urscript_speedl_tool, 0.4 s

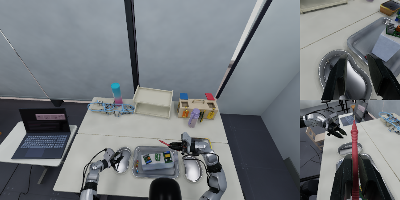R 108 775 380, -95 22 20, 25 19 95, 9. L -183 914 387, 67 41 62, 71 -7 -71, 30. Camera 1052, 0 73 68, 100 0 0

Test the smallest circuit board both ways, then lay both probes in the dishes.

speedl(in_tool([-0.076, 0.014, -0.011, -0.13, -1.10, -0.21]), a=5) # right
rq_move(255) # right
speedl(in_tool([-0.150, -0.053, 0.053, 0.74, -0.39, -0.37]), a=5) # left
rq_move(161) # left
